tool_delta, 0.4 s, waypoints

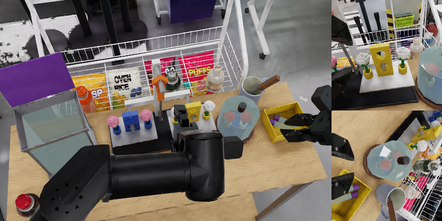R 353 873 422, -47 80 38, 60 -3 80, 26. L 34 842 435, -12 63 77, -3 77 -64, 45. Camera 1088, 0 88 48, 100 0 0

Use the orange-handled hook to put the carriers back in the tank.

R505436468485526515499 L493495479514501531501
